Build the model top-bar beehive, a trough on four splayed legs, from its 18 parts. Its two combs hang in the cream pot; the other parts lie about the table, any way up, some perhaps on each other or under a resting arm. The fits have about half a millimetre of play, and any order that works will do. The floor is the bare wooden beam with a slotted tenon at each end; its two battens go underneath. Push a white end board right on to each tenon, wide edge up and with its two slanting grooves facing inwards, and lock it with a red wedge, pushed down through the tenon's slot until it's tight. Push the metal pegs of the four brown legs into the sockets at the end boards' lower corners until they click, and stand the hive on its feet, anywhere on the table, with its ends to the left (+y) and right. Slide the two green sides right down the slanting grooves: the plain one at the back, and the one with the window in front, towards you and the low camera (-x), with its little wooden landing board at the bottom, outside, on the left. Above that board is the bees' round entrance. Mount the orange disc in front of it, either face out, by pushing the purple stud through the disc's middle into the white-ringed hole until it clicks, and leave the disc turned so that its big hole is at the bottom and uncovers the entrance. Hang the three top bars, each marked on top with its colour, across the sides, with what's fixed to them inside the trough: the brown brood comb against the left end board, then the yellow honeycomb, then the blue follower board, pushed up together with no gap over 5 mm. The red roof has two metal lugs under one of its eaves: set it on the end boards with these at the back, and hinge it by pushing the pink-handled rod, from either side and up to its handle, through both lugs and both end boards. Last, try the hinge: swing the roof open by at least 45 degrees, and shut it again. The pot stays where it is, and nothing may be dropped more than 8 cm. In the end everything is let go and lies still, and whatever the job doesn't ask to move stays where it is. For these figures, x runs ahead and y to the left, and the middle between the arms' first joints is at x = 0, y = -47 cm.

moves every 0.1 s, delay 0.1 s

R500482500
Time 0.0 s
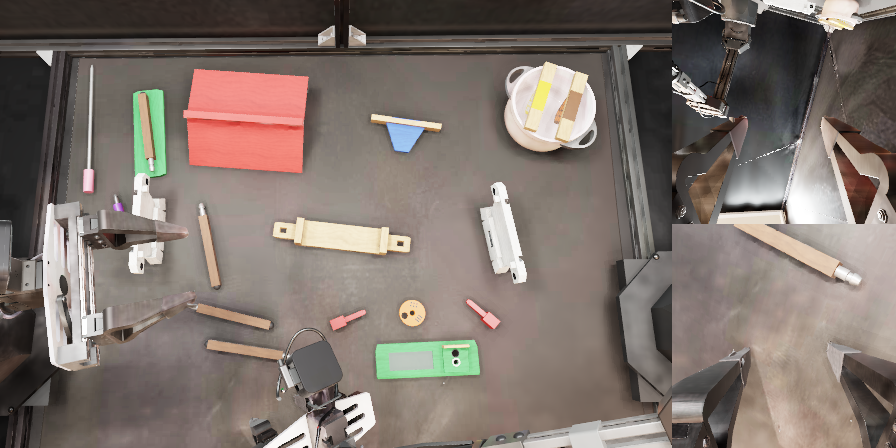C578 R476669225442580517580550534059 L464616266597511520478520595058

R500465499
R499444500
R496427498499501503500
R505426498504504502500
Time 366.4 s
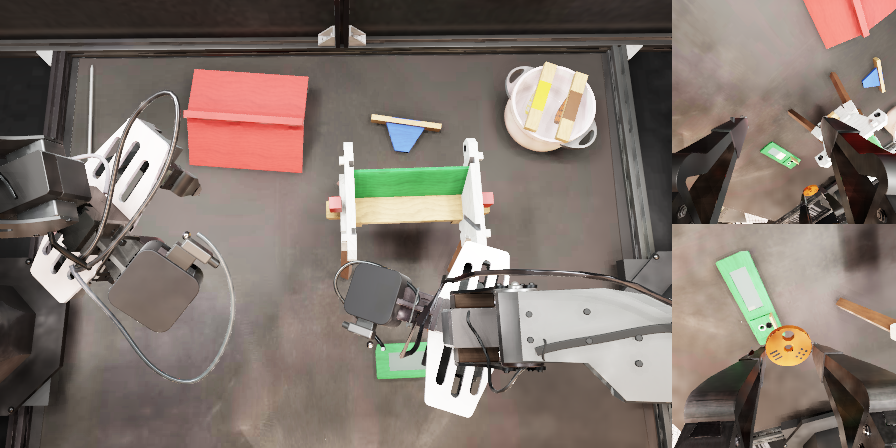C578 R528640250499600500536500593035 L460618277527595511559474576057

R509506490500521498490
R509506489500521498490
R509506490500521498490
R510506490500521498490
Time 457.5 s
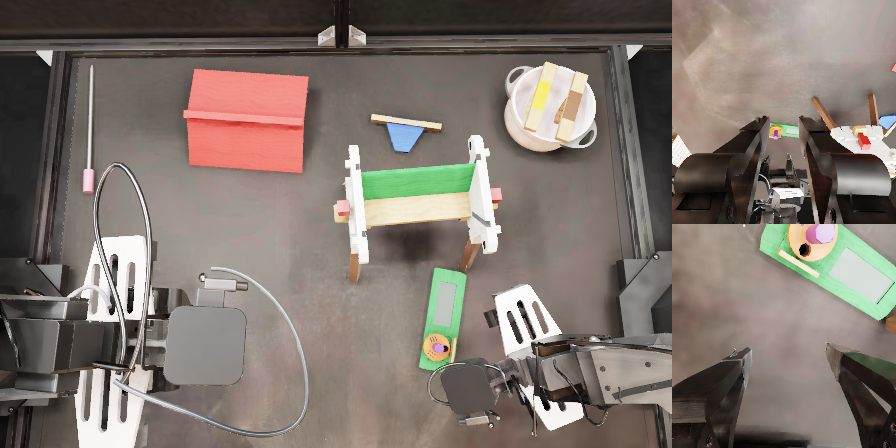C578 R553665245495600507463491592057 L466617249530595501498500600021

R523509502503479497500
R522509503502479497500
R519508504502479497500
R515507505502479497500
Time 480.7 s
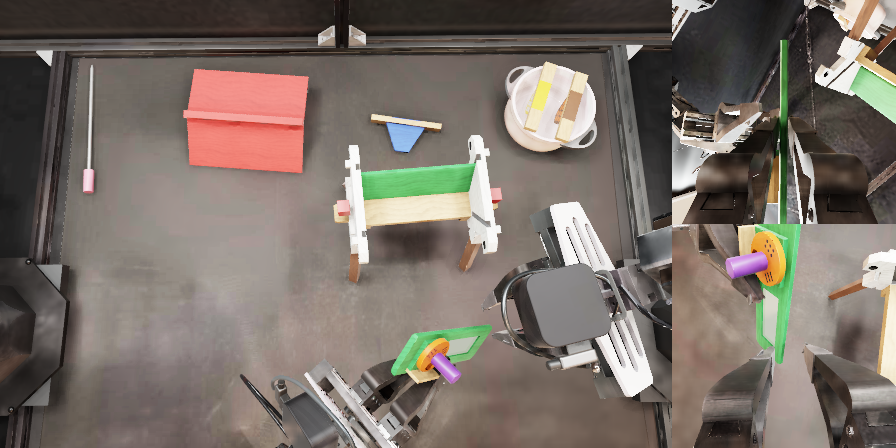C578 R534619252446581475469508595021 L525625244576496564444547569005

R493488503482487498500 L498499500506507505495
R494489502484489498500 L498500501504505504495
R495490502487492499500 L498502501503504503495
R496490501489492499500 L499502502502502502495
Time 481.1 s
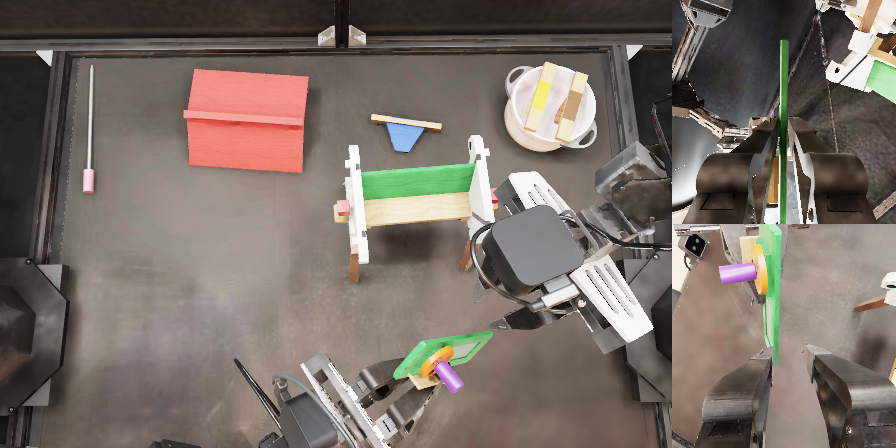C578 R533616254454576454456525586021 L525624244581496558448541575005

R496491501489491499500 L498503503
R497492501491494499500 L498503503
R497493501492495500500 L498504503
R497492501492494500500 L498503503
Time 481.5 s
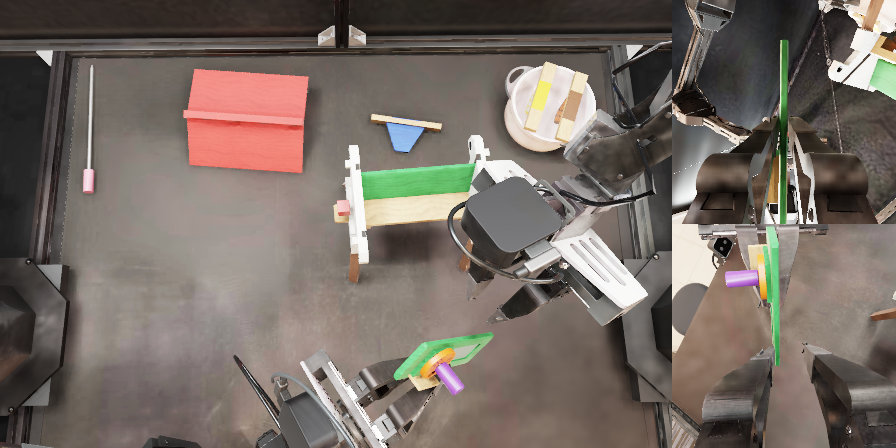C578 R531614255460572444449534579021 L525624244582497558448539576005

R498494500494496500500 L499502503
R499495500496499501500 L500502502
R500496499 L499502500
R500496499
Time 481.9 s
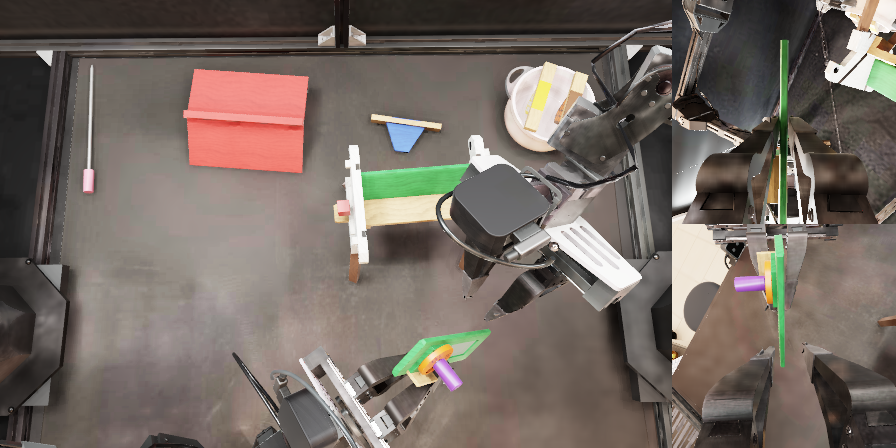C578 R531613255463570439447538576021 L524624244581497558448539576005

R500497499
R500497499
R500498500
hold
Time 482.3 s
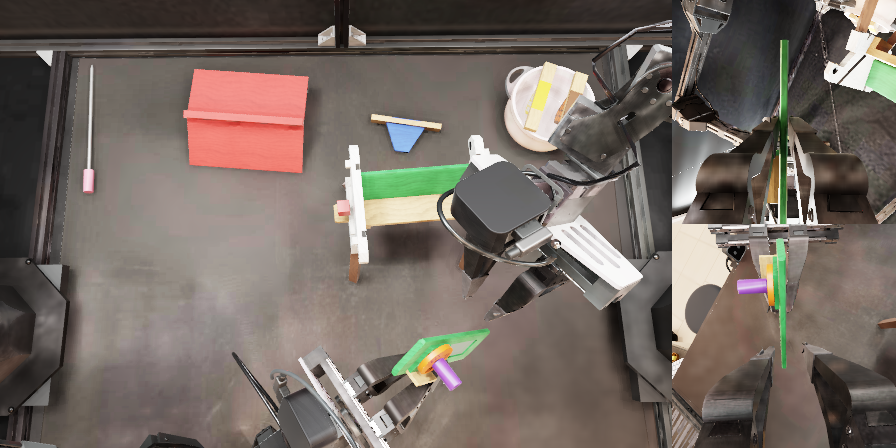C578 R531613255462569439447538576021 L524624244581497558448539576005

hold
R501499499
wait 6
R499504496
R496508492
R495511490
R494512487
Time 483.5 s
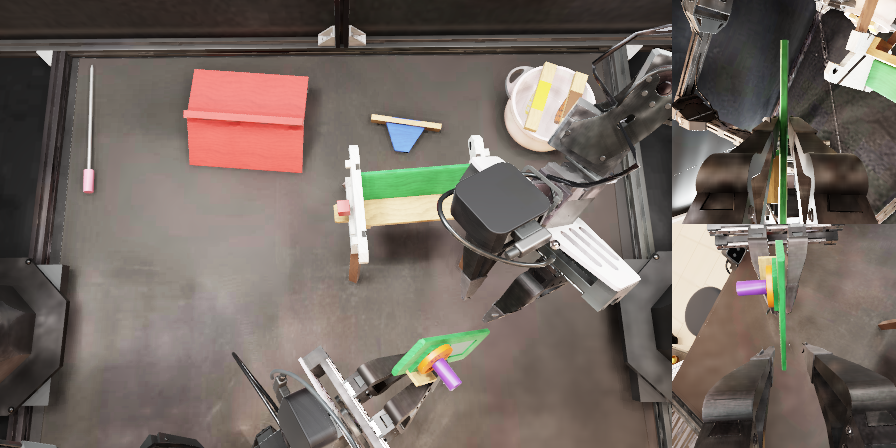C578 R530614255461569439447538576021 L524624244581497558448539576005

R494513488
R494512488
R495510491
R496510492
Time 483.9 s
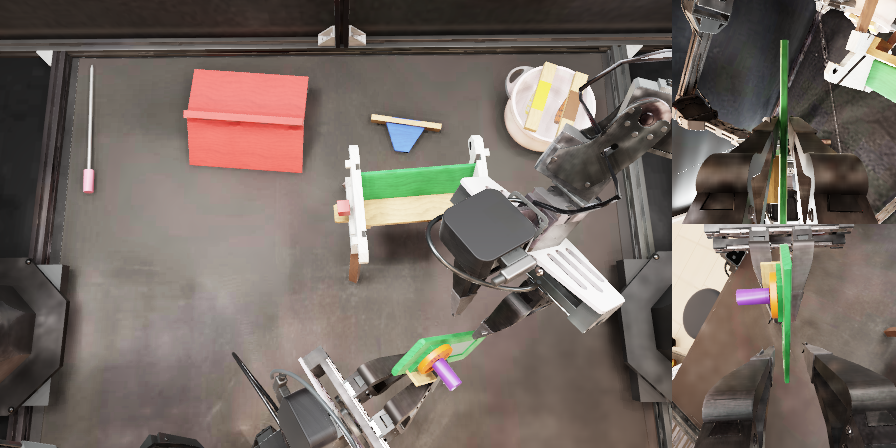C578 R528617251461569439447537576021 L524624244581497558448539576005

R497510492
R496510492
R497508493
R498507494
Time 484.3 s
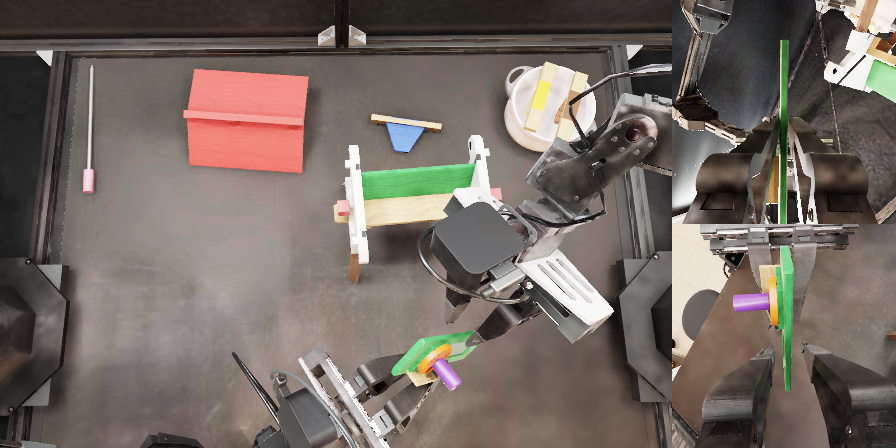C578 R527619249461569439447537576021 L524624244581497558448539576005

R498508494
R498508494
R498507495
R498505496
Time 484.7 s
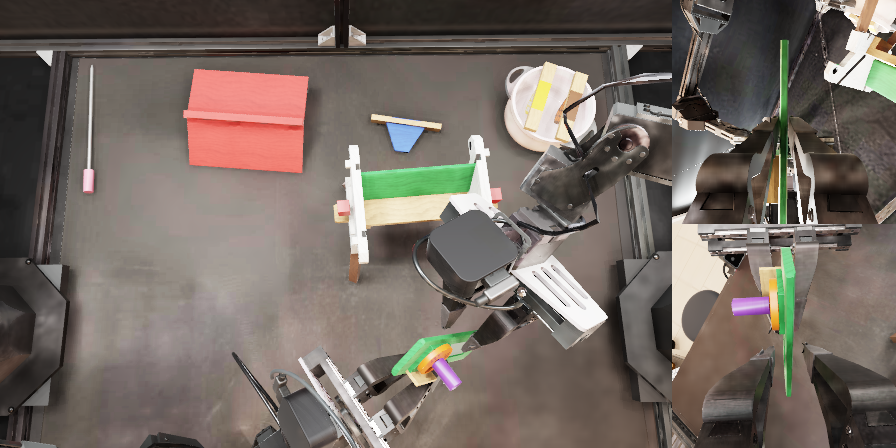C578 R527620248461569439447538576021 L524624244581497558448539576005

R499505497
R499505497
R500504497
R499504497
R500503497
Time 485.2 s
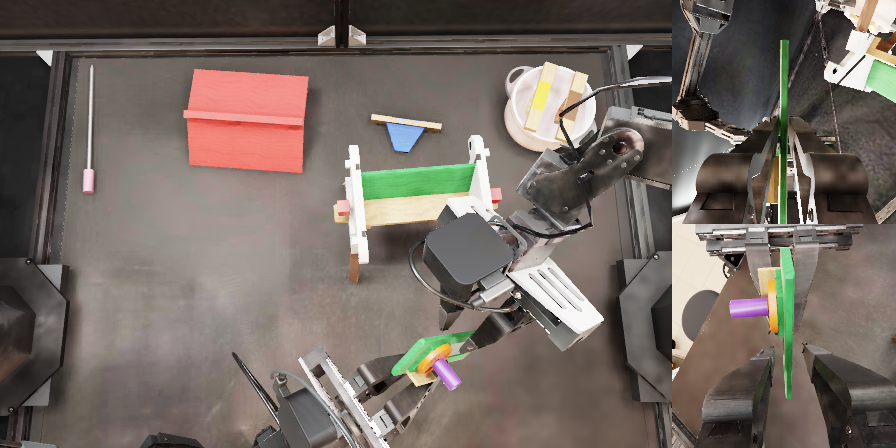C578 R526620248461569439447538576021 L524624244581497558448539576005

R500502499
hold
hold
hold
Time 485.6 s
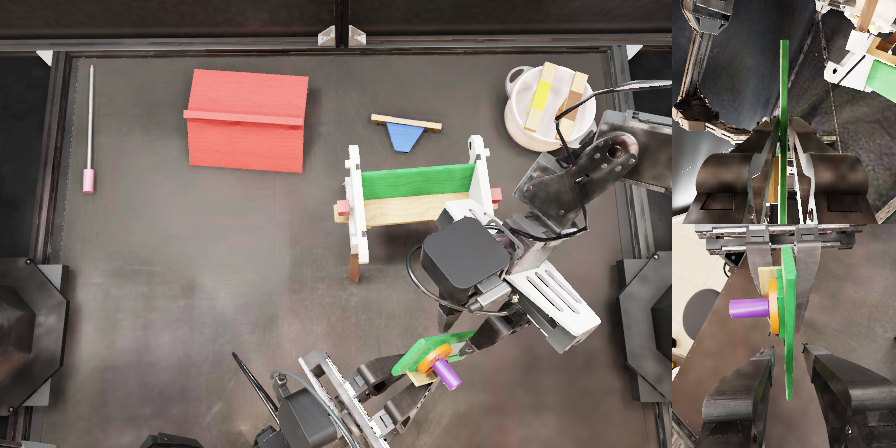C578 R526621248462569438447538576021 L524624244581497558448539576005

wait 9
R500500499500500500479
R500500500500500500479
R500500500500500500491
R500500500500500500495
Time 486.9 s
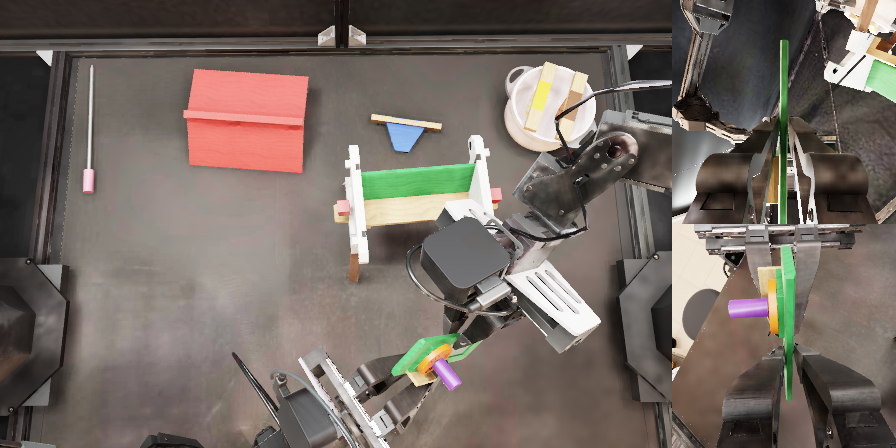C578 R526621248462569439447538576005 L524624244581497558448539576005

R500500500500500500495
R500500499500500500495
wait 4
L500500500500500499514
L500500501500500499511
L501499501500500500508
hold
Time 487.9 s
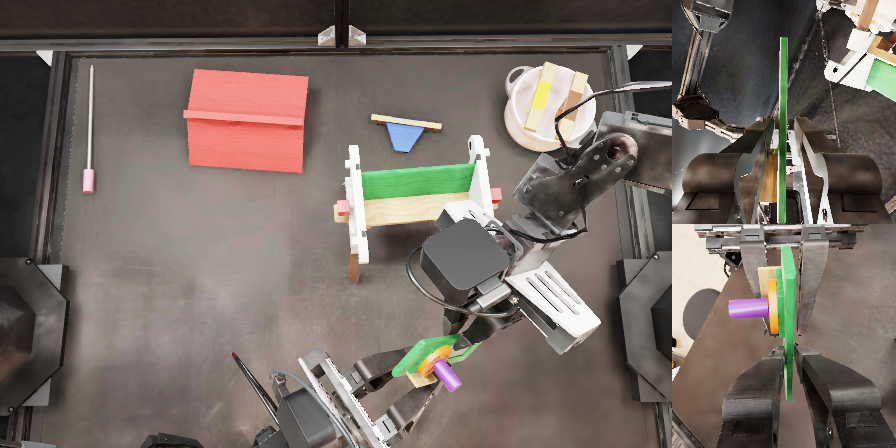C578 R526621247462569438447538576005 L524624244581496558448539576015

hold
hold
L497504496
L494509492
L494508492
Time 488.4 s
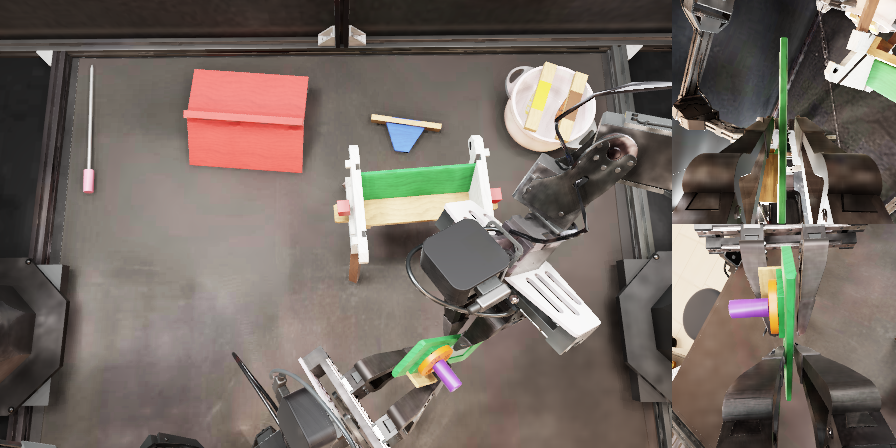C578 R526621247462569438447538576005 L524624244581496558448540575015

L494510489
L493514489
L493515491
L494515492
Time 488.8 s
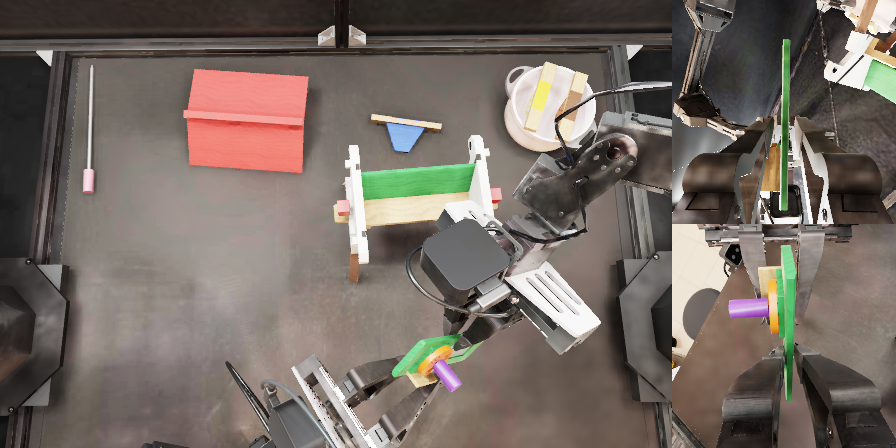C578 R526621247462569438447538576005 L522625242581496558448540575015

L495514491
L494515491
L494515491
L495513493
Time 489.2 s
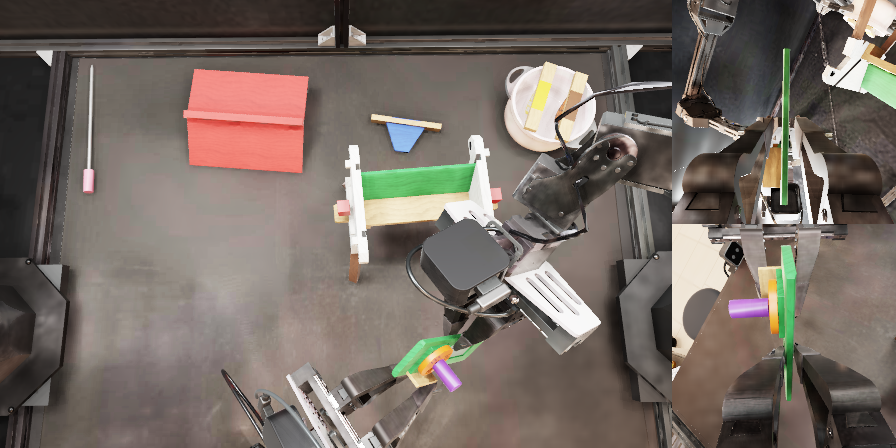C578 R526621247462569438447538576005 L521627240581496558448540575015

L497511495
L498509497
L498510498
L498507498
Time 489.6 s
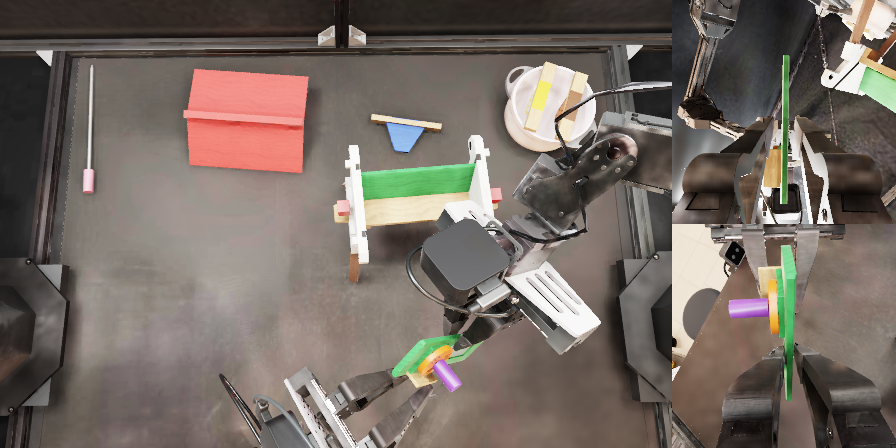C578 R526621247462569438447538576005 L520628239581496558448540575015

L499505498
hold
hold
hold
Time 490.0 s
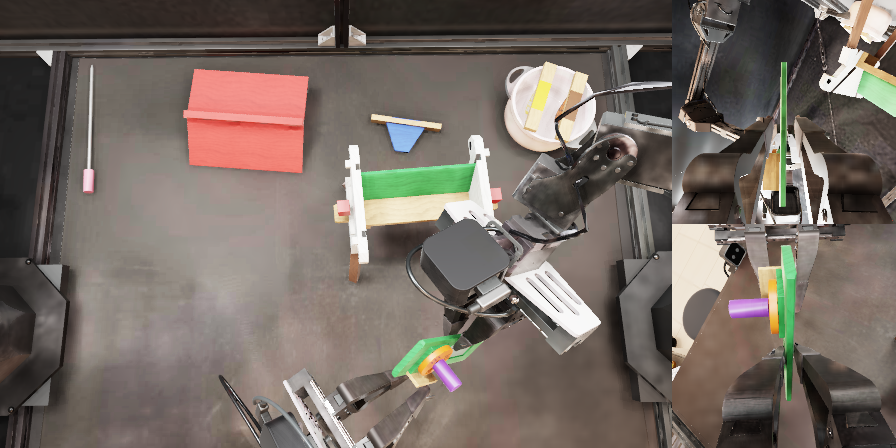C578 R526621247462569438447538576005 L520630239581497558448539576015

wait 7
L499503492499503500500
L498507483497505501500
L505502479495512503500
L513494478493517505500
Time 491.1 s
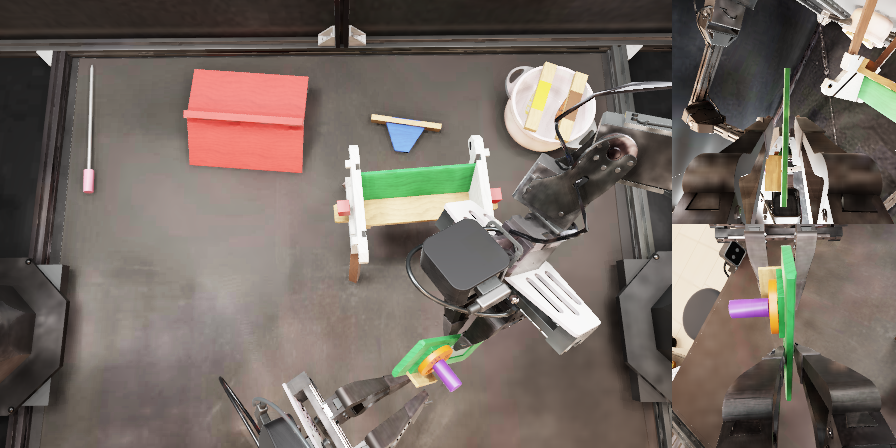C578 R526621247462569438447538576005 L520632234585500553452540578015

L516482482492520505500
L514475486492519505500
L510475488494519505500
L506475486495520506500
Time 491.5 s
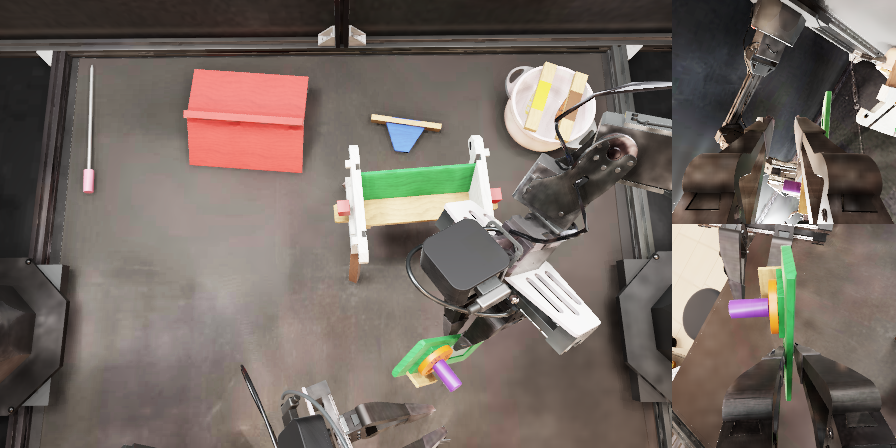C578 R526621247462569438447538576006 L524630228594510533466544583015

L501476485496520507500
L497476486496519508500
R499495504505502497495 L491477486498520508500
R499490508510505494495 L486479484499521508500
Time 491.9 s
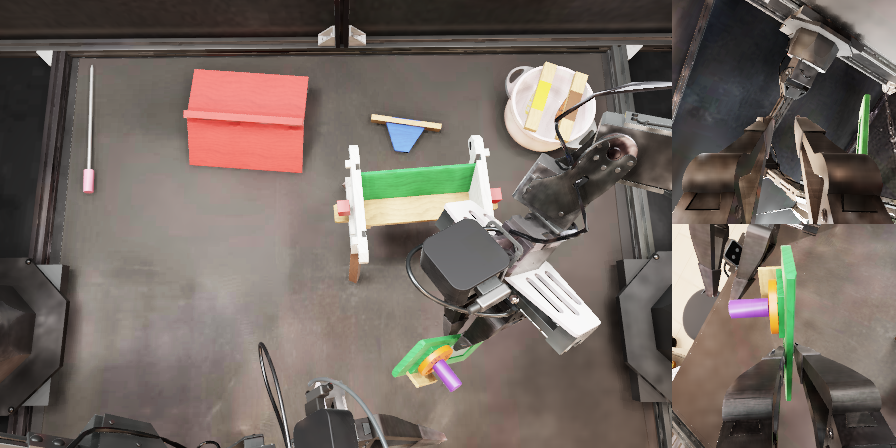C578 R526621248463570440449539577006 L524624221597523506484545588015

R497483511515506492495 L481481488501520509500
R497479512518506491495 L476483492502519510500
R497479513519506490495 L471487496504517512500
R498480514519506490495 L467490500505516513500
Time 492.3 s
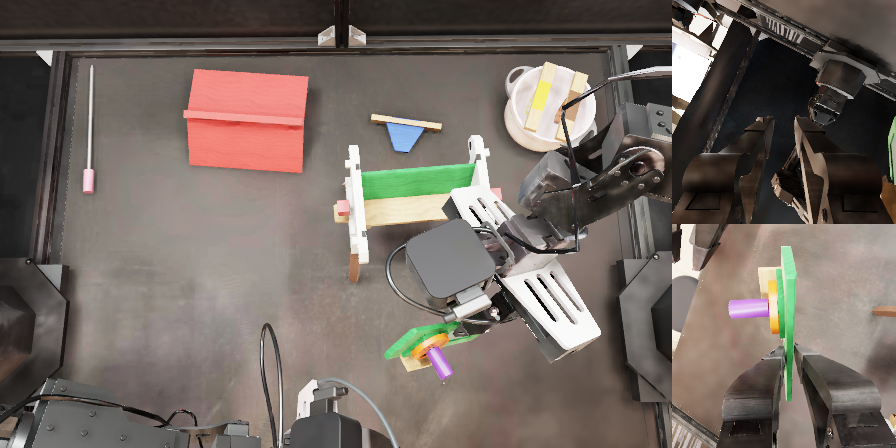C578 R526616252468585457461530587005 L516620216592537483500542591015

R497483514519506489495 L463494506506514514500
R497487515519506488495 L460496510507512514500
R497491510513503493495 L474496511506507509500
R497493509512503494495 L475498513507506509500
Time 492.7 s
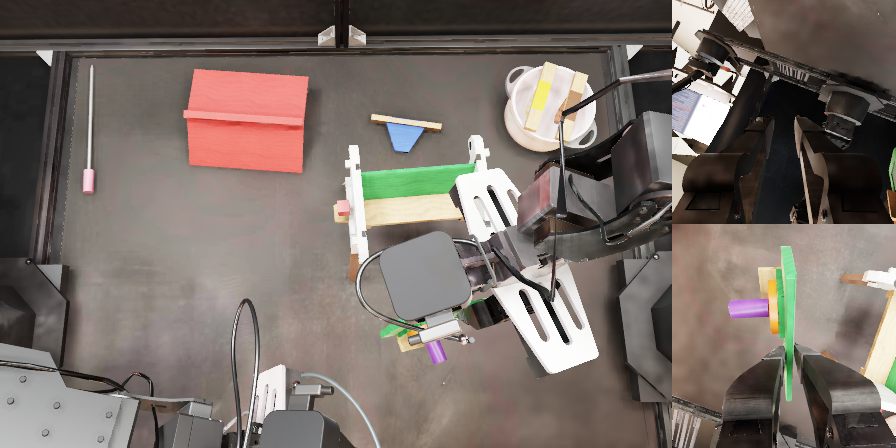C578 R526612255478595477470516594005 L504620218581553473507537593015

R497495511513505493495 L470501517508505511500
R496494509512504493495 L472500517507504510500
R496495508512504493495 L471500520507503510500
R496495511513505493495 L469501523507502511500
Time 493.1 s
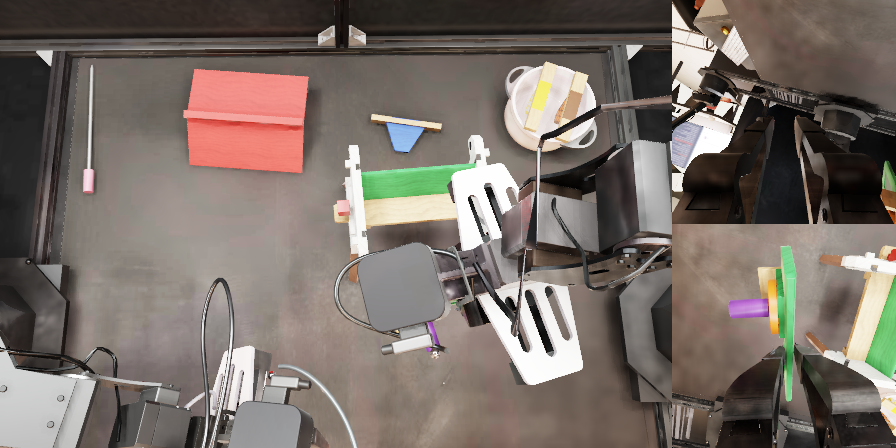C578 R525611258486599491476506597006 L493622222571565473509529595015

R496495511513505494495 L468502524507501511500
R496497510513505494495 L467501524508500511500
R496498511513505493495 L466502523508500512500
R496499511513505493495 L466502523507501512500
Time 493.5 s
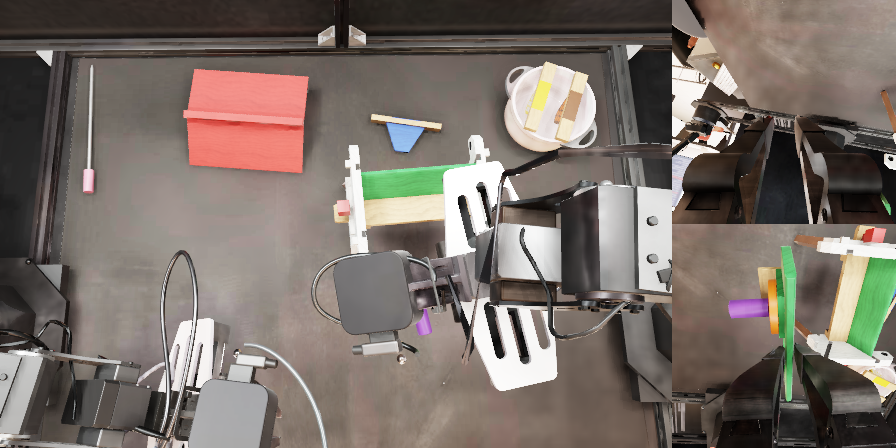C578 R525610261494600504482495598006 L483623229562576478507522597015

R496500510513505493495 L465503524507500512500
R497500510513505494495 L465502525507499511500
R497500510514505494495 L466502524507499511500
R497501511515506493495 L465502524507498512500
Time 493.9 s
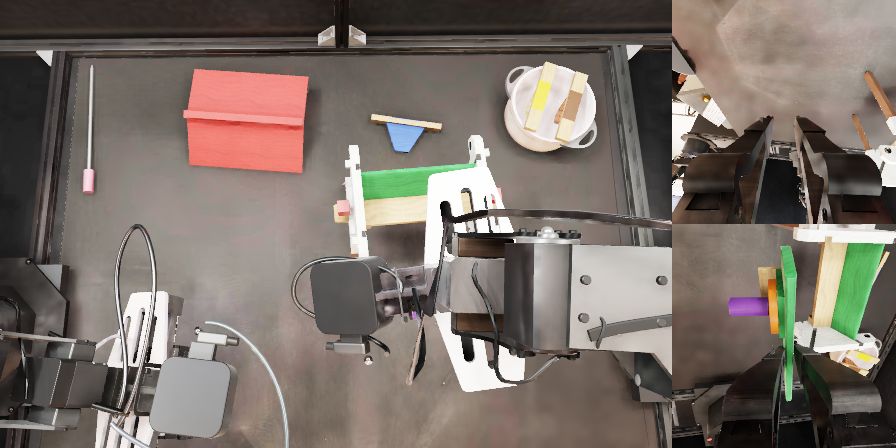C578 R524612264505598520487481597006 L469625237548586487506512599015

R497504511515506492495 L465502524507497512500
R496503509513505494495 L472502520505497510500
R497503510512505494495 L476501517504497508500
R497501509512504495495 L479501515504496507500
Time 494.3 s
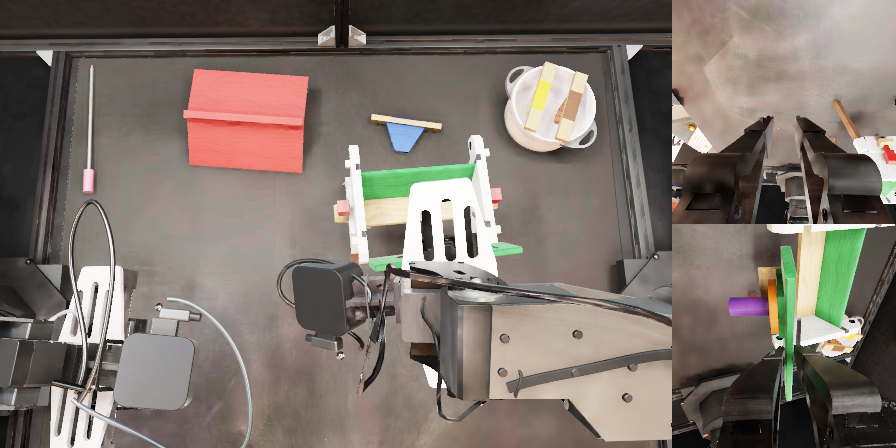C578 R523615267516593533491468594006 L458625244538592494503505600015

R498500508510504496495 L482501512503497506500
R497502508508503497495 L486500510503498505500
R497503508507502498495 L488500509502497504500
R497504508506502499495 L490500508501497504500
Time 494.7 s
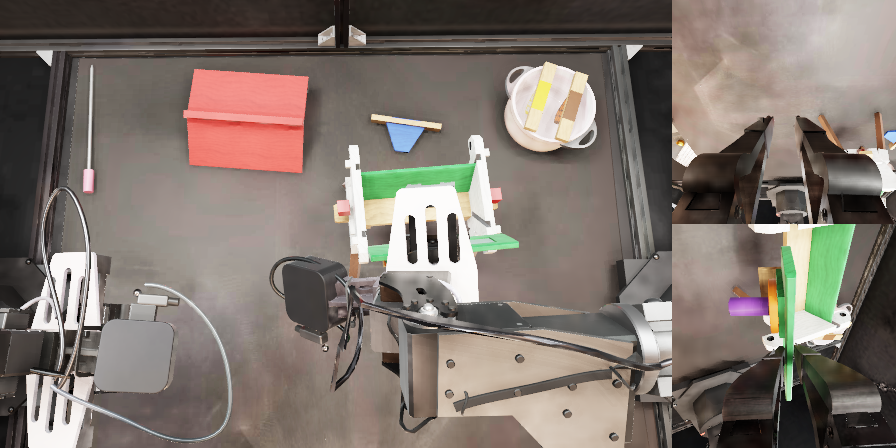C578 R523617269523589540492461592005 L452625247532595499501501600015

R498502506505501500495 L492501506501498503500
R498502506504501501495 L497501504
R499504505503500501495
R500506506
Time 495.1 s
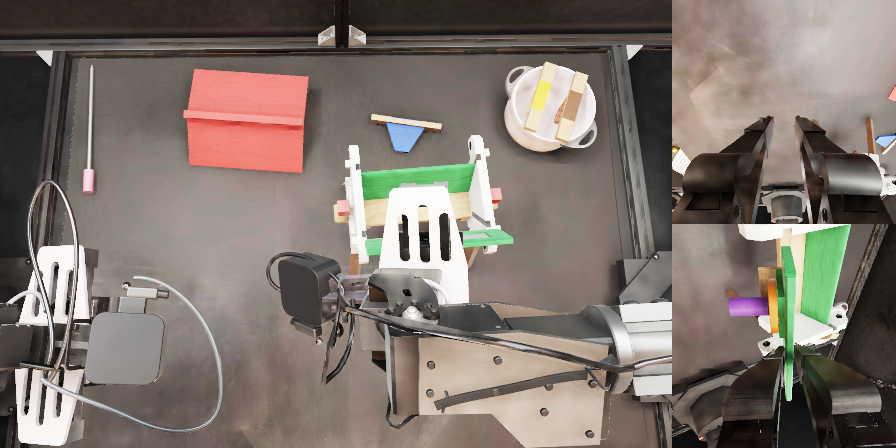C578 R522619270524588542493458591005 L450625249531595501500499600015

R500506507
R501504507
R501502506
R501499505
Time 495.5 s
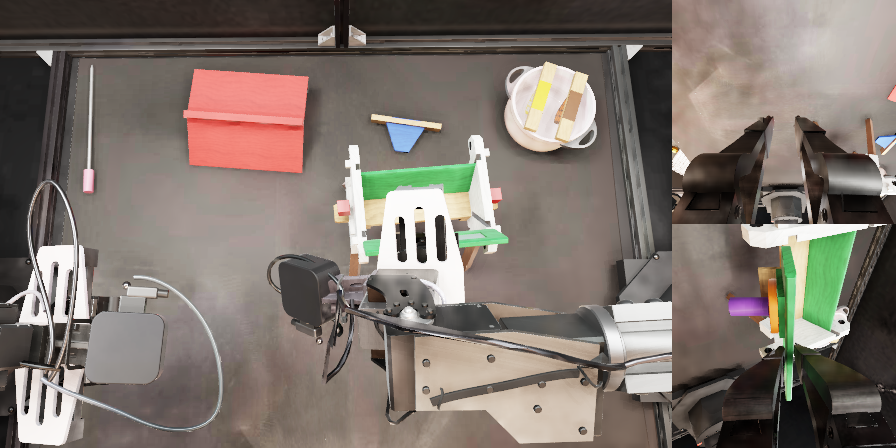C578 R522621271523588542492458591005 L450625249531595501499499600015

R500498504
R501499505
R501498505
R500499504
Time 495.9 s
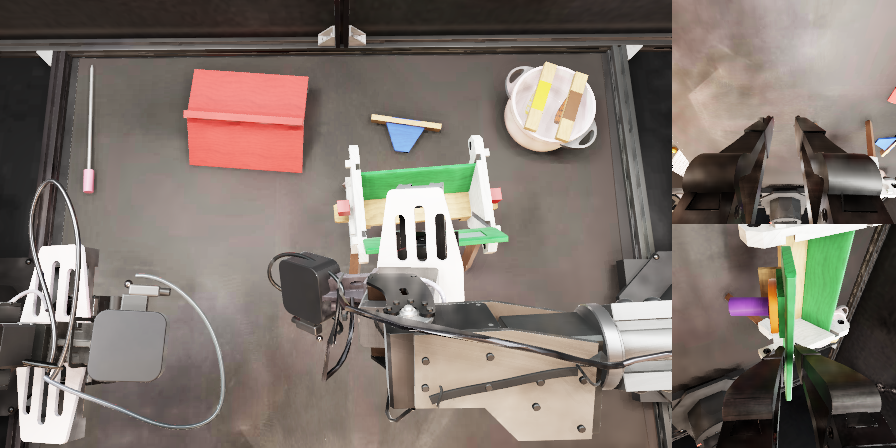C578 R522621271523587543492457590005 L450626249530595501499500600015

R500499502 L501498500
hold
hold
hold
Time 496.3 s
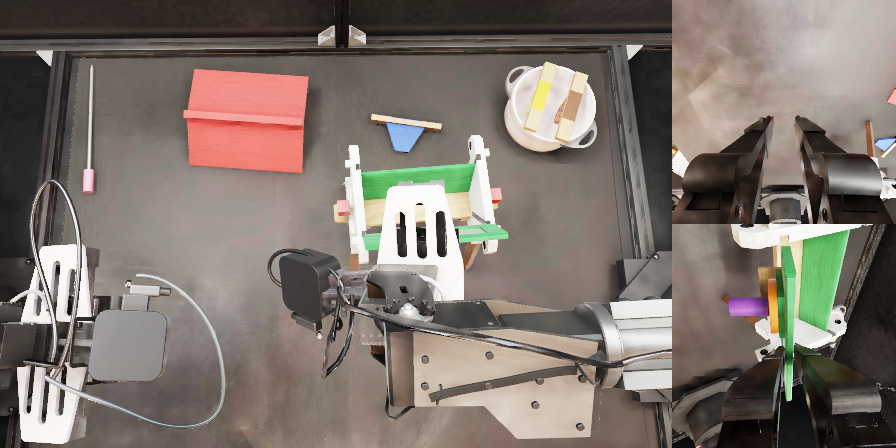C578 R522621272523587544493457590005 L450625249530595501499500600015

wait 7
R500501502
R499501503
R499503503
R500504503
R500505502
R500504502
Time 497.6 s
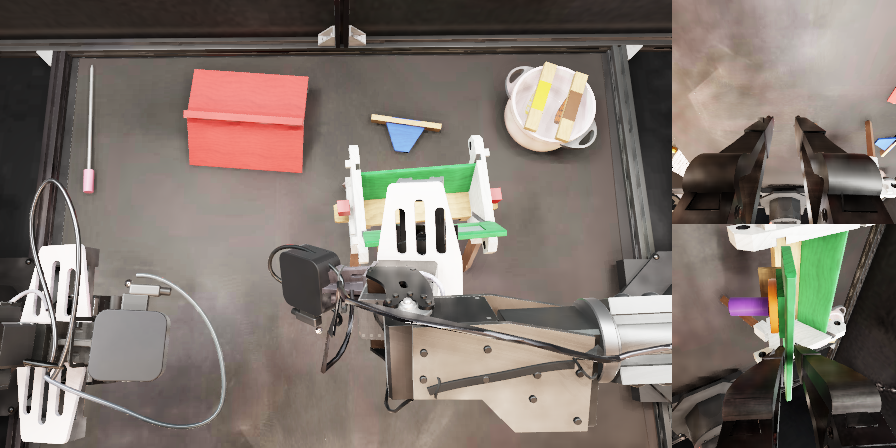C578 R522622273523587544493457590005 L450625249530595501499500600015

R499504501
R499504502
R500503501
R499503501
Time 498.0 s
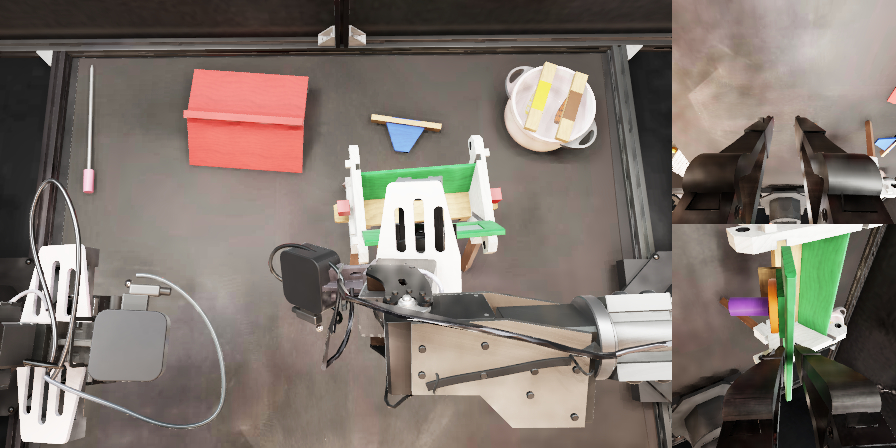C578 R522622273523587544493457590005 L450625249530595501499500600015

R500502501
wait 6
R500502498
R500503497
R500503497
R500503496
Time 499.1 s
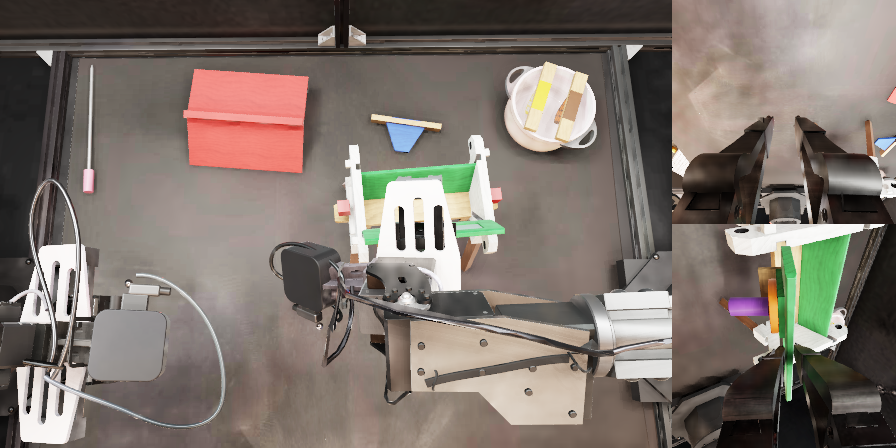C578 R522623273523587544493456590005 L450625249530595501499500600015

R500504497
R500503497
R500504498
R500505498
R500506499
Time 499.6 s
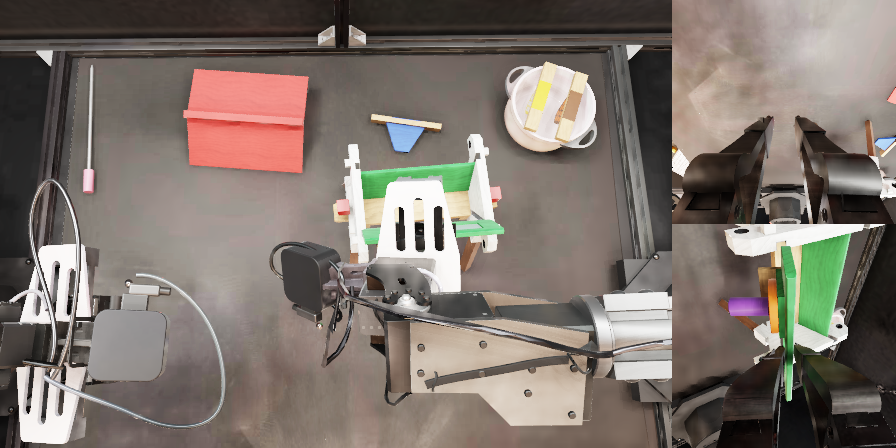C578 R522623274523587545494456589005 L450625249530595501499500600015

R500500500500500500495
R500500500
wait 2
R500501499
R499502498500499500495
R499503497
R500503497
R500503497
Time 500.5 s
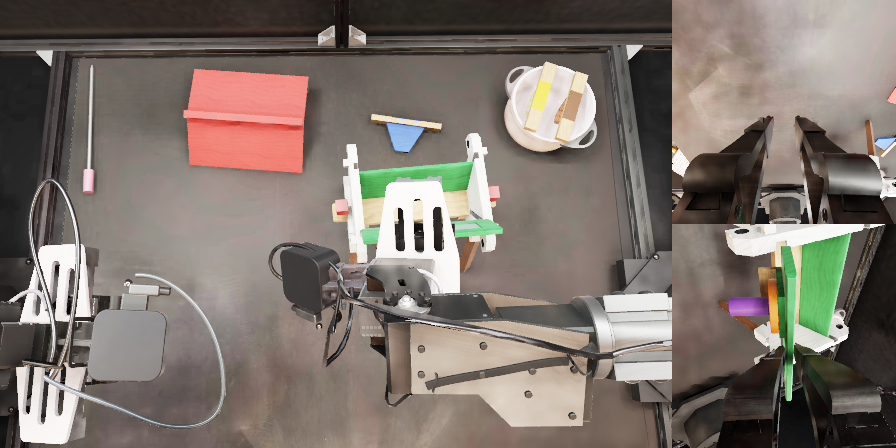C578 R522623274522587545494455589005 L450625249530595501499500600015

R500503497
R500503498
R500504499
R500505500
R500506500
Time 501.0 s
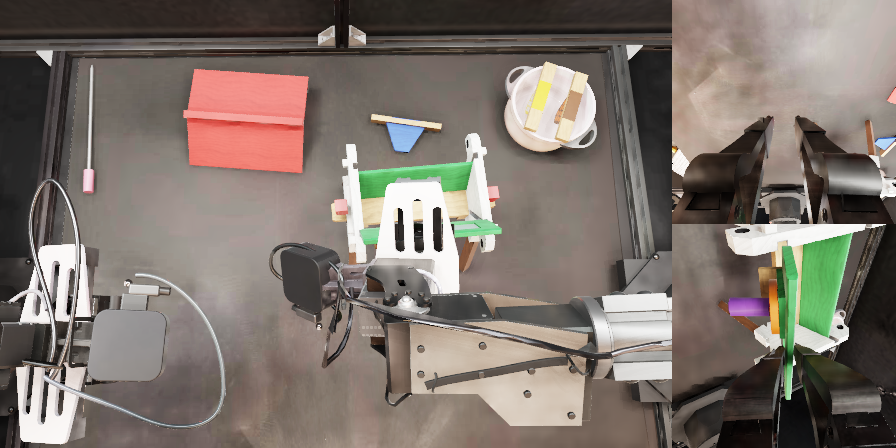C578 R522624274522587545494455589005 L450625249530595501499500600015

R500507501
R500508502
R501506502
R501504501
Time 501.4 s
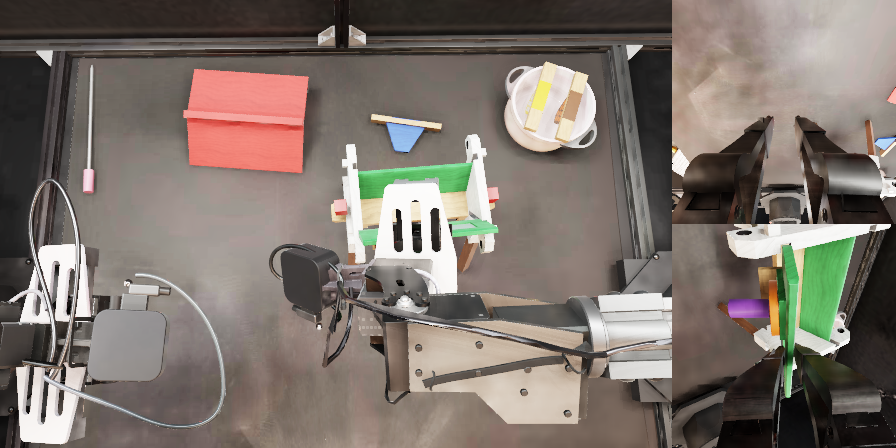C578 R522626274522587545493455589005 L450625249530595501499500600015

R501502500
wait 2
R501498499
R500495497
R500492496
R499490494
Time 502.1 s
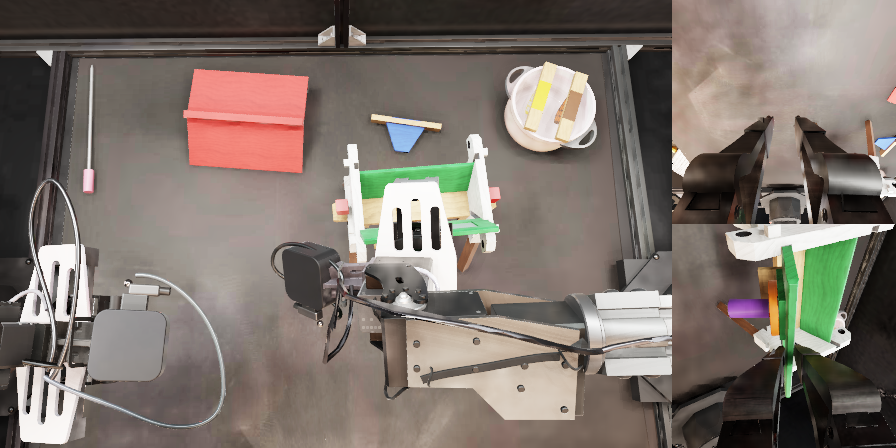C578 R522625274524586545493456589005 L450625249530595501499500600015

R498487494
R498487493
R496490495500500498495
R496493498501502494495
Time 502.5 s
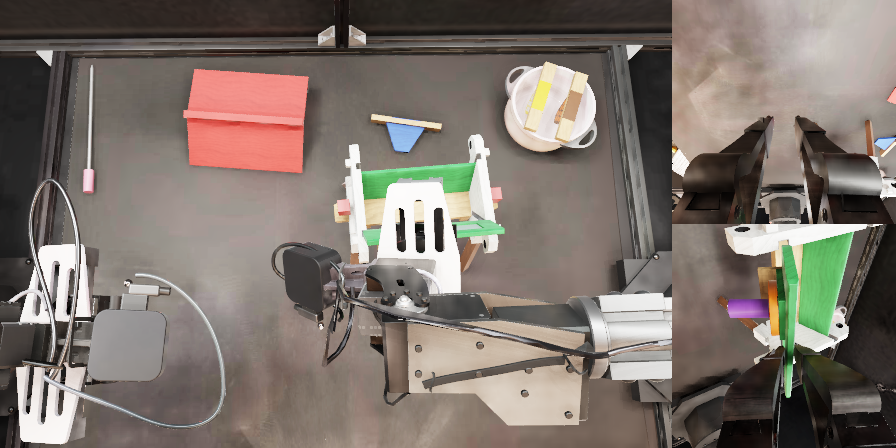C578 R523623273525586544493456589005 L450625249530595501499500600015

R496496499501501495495
R497496499
R497496499
R497495499
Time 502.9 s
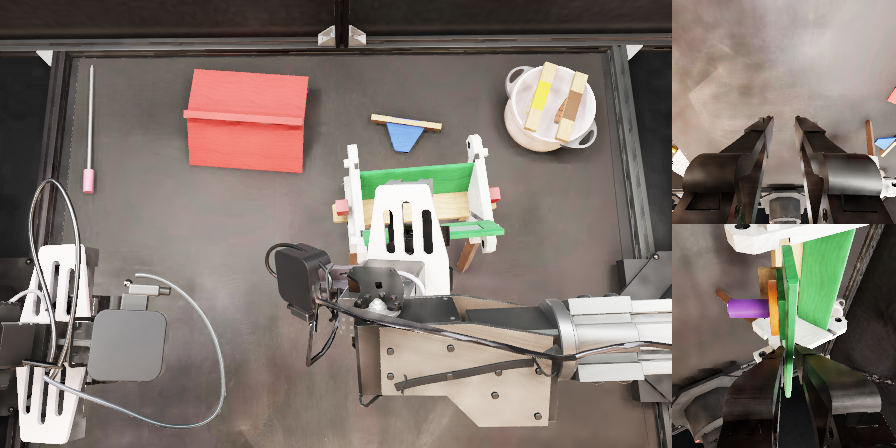C578 R522623273530584545492455589005 L450625249530595501499500600015

R497495499
R498497499
R499498499
R499499498
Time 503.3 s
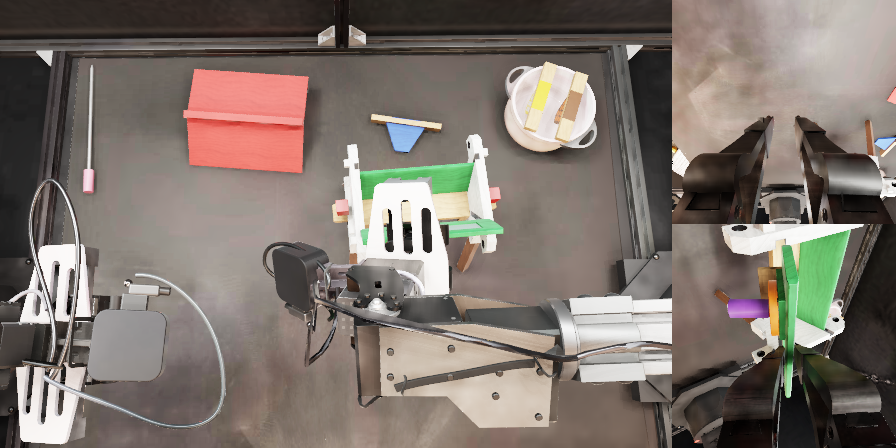C578 R522622273529584545492455589005 L450625249530595501499500600015

R499499498
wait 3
R501500500
R502500500499501500495
R502499501
hold
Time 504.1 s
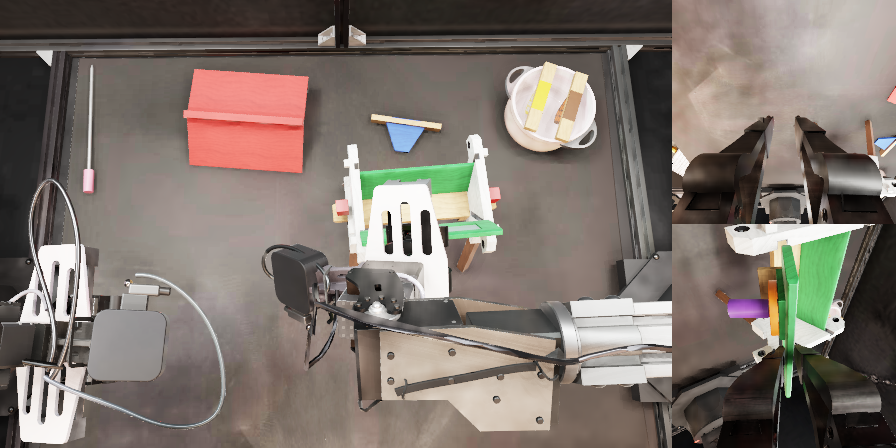C578 R522622273529584545492455589005 L450625249530595501499500600015

R501501500
R501502501
R501503503
R502504503
R502503502
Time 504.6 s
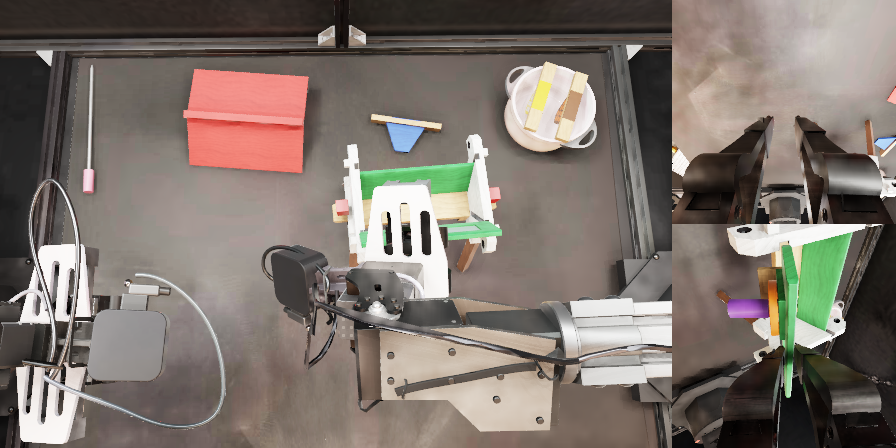C578 R521622273529585545492456589005 L450625249530595501499500600015

R503503502
R503503503
R503503502
R503502502
R503503502
R502502502
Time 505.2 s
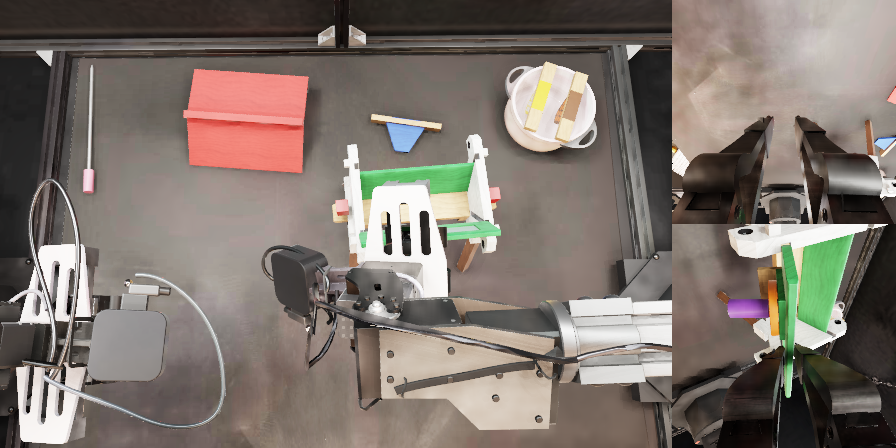C578 R521623273529585545492456589005 L450625249530595501499500600015

hold
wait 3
R501500499
R501501499500499501495
R501501498
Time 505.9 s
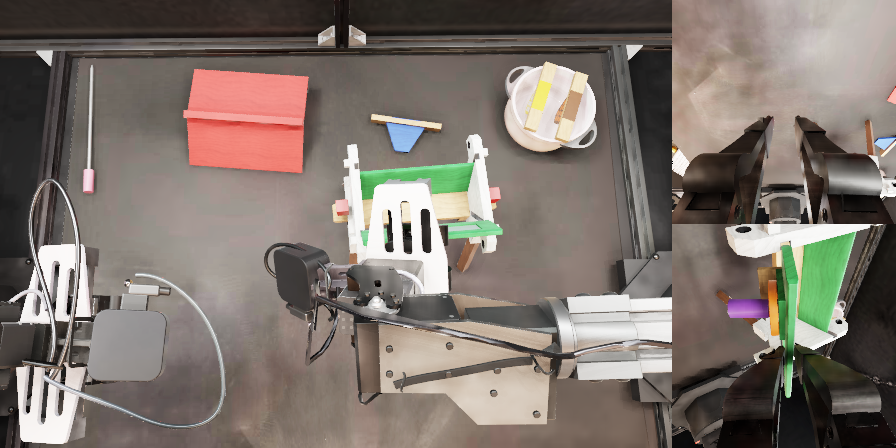C578 R522624273530585544492456589005 L450625249530595501499500600015

R500500498
R500499498
R500499498
R500500499
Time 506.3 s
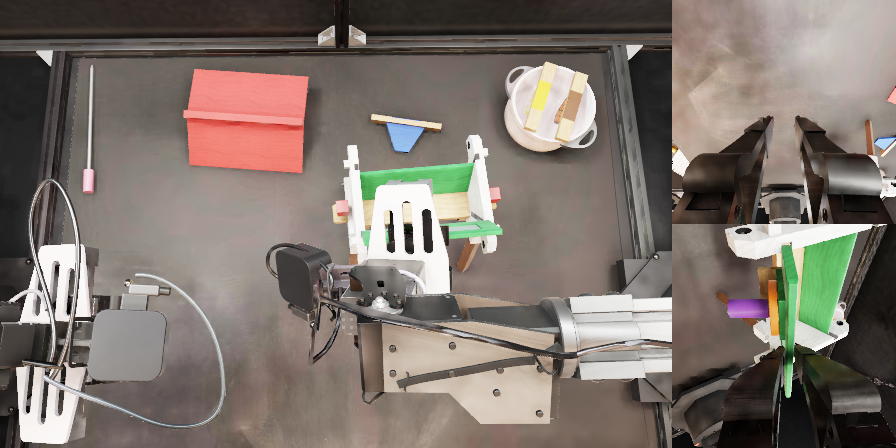C578 R522624273529585544492456589005 L450625249530595501499500600015

R500501499
R500502500
R500503501
R499503503
